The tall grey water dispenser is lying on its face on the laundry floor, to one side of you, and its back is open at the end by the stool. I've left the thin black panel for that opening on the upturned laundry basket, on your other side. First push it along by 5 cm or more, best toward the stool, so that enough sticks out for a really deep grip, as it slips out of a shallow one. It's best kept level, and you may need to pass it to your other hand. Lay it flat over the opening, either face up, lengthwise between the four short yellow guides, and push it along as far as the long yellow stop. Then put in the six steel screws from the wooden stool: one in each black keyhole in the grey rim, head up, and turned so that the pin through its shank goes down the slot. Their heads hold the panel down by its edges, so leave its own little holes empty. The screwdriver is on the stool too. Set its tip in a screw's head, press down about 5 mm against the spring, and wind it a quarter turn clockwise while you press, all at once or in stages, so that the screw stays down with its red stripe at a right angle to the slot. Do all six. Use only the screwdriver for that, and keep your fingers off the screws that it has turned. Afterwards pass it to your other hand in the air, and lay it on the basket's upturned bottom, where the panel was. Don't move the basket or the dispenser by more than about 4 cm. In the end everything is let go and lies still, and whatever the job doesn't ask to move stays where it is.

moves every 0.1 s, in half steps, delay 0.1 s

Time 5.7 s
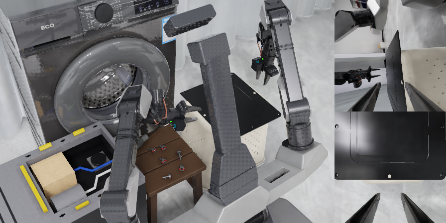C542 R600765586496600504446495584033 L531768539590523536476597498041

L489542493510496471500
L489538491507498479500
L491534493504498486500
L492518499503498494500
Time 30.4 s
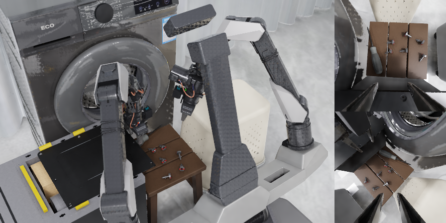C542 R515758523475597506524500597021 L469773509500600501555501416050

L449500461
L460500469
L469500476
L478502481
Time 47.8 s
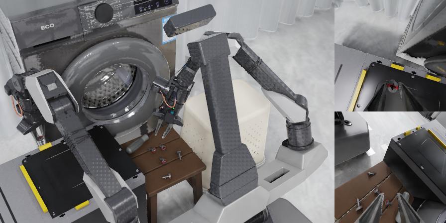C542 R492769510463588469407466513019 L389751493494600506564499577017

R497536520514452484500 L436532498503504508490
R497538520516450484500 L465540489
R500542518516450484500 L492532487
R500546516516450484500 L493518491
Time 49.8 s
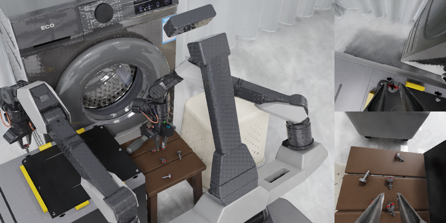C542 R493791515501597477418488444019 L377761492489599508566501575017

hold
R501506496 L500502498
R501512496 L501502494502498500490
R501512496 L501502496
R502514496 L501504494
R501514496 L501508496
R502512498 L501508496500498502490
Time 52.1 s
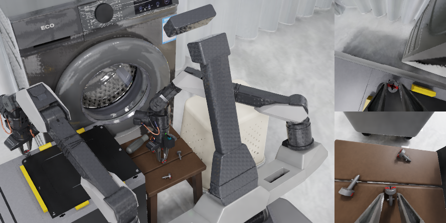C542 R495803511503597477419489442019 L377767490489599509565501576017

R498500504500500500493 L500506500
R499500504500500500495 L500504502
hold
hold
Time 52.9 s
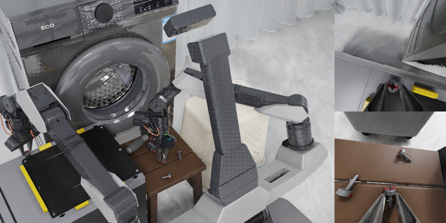C542 R494803511503597477419489442013 L377768490488599509565501576017

R505500495
R505500495
R505498493
R505498495500500500488
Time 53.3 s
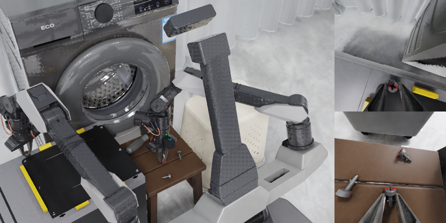C542 R494803511502597477419488442013 L377768490488599509565501576017

R504498497500500500488
hold
hold
hold
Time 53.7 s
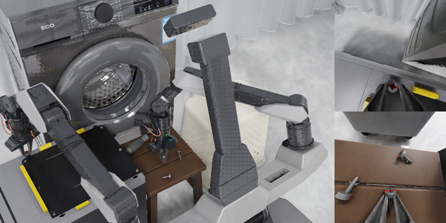C542 R495803510502597477419488442004 L377768490488599509565501576017

hold
hold
hold
hold
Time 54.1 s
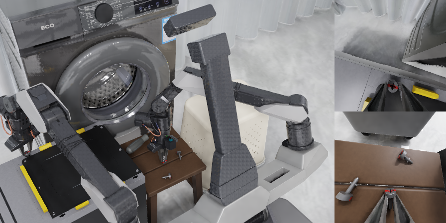C542 R495803510502597477419488442004 L377768490488599509565501576017

hold
R500484500502498498497 L500500500500500500514
R500468502 L500500500500500500512
R492434497496510503497 L500500500500500498509
R487408492487524508497 L504500497
R483406488480536514497 L500482498
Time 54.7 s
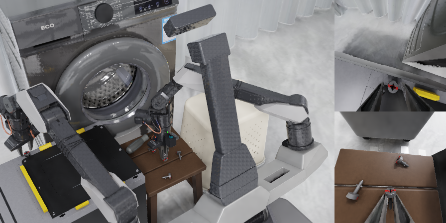C542 R496797509502597475416488446004 L376768490488599509565501576027

R479416489476544517497 L494462501
R486432486474546515497 L522444489501498496500
R487438488474548515497 L554434475499498492500
R487444490474548515497 L588442461496498483500
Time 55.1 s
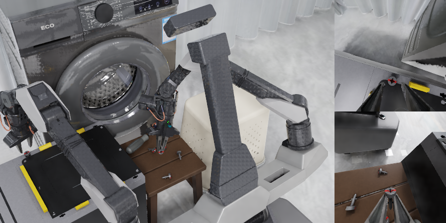C542 R492782504483590460406473478004 L379761489490599508564500577027

R487444490472548515497 L600454460498498482500
R487448488472548515497 L610468462497500477500
R487450488474548515497 L616474460495500473500
R488450486474548515497 L613474466495498473500
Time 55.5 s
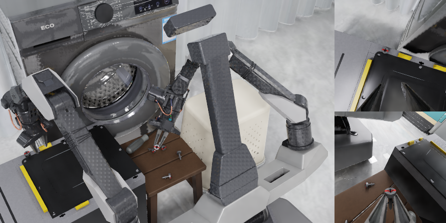C542 R489773501460579453409464519004 L397754481503600506562494578027

R488450484474548515497 L615472468495498473500
R486450480474546517497 L616470475496498469500
R486452480474544517497 L617468481494498469500
R486456480474544515497 L614464490494498467500
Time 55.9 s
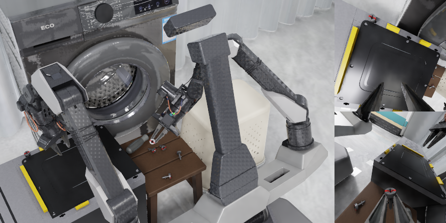C542 R486764498436565458426464556004 L419749476522597503558484580027

R484456480474546513497 L617460499494500465500
R481456477474546515497 L609456512493498463500
R479456475474546515497 L608452522493498461500
R469456474476542513497 L600450535495500461500
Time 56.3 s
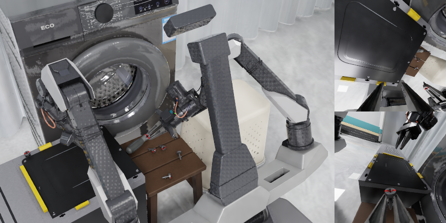C542 R481754495418550473455472584004 L441741476545589500550475583027

R464460467476538511497 L597450543495500463500
R459470475487520508497 L594456552495498463500
R462484481 L594462556495500463500
R472494496 L570494539497502477500
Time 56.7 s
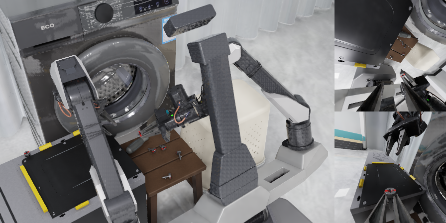C542 R475748490411543484474482595004 L459732485567574499540466585027

R488498502 L548524520497502492500
R496504501 L528526506
R498504502 L518518498
R498504502 L512510500
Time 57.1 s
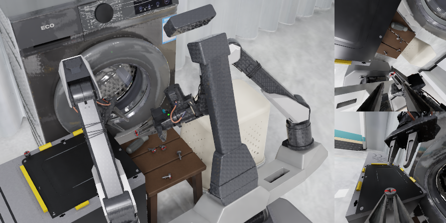C542 R473747490411542484475482595004 L467734489571570498537464585027

R498502504 L510508499
R498502502 L508504499
L504502499
hold
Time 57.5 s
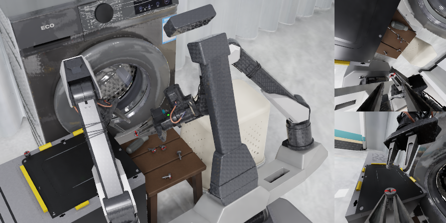C542 R473747490411542484475481595004 L468736489571570498537464586027

L504500499
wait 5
L508512503
L512524504500502500500
L510520503
L510518501
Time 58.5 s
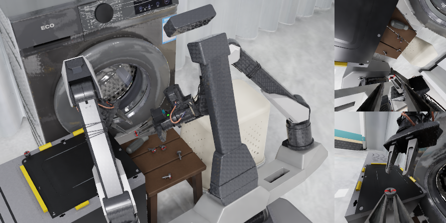C542 R473747490411542485475481595004 L470738490572570497538464585027

L510518503
L510518501
L506512501
L506510501
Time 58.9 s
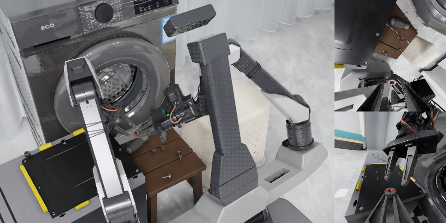C542 R473747490411542485475481595004 L471741490572569497538464585027

L508510501
L506510499
L506510499
L508512499
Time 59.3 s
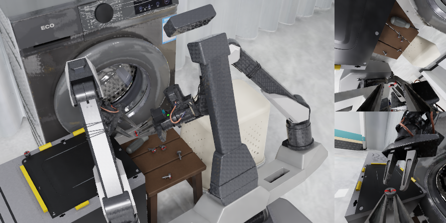C542 R473747490411542485475481595004 L473743490572569497538464585027

L508508499
L504504499
hold
L498502500502500502473
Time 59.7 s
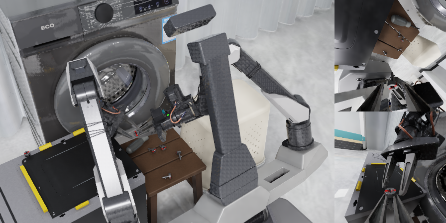C542 R473747490411542485475481595004 L474744490572569497538464585027

L498502500502500502473
L500500500500500502485
L500500500500500502485
L498500500500500500485
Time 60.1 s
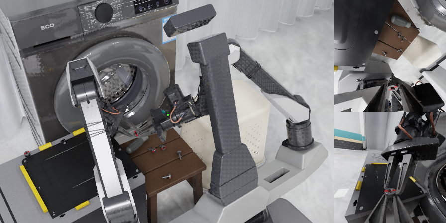C542 R473747490411543484474481595004 L474744490572570497538464585016

hold
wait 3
R500500502500500500517
R500500500500500500517
R500498500500500500513
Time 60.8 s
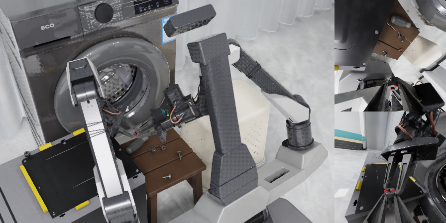C542 R473747490411543484475481595012 L474744490571570497539464585016

hold
hold
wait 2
R520494505 L494482501500498500490
R537486507502498500500 L486466498500494500490
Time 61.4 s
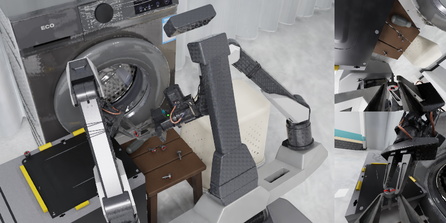C542 R473747490411542485475481595019 L474744490572570496539465585016

R551508511490510487500 L466468516496472499490
R555534513477522473500 L449478534490452499490
R545556510474528466500 L440494543488446500490
R533562506474530464500 L442500543490446501490
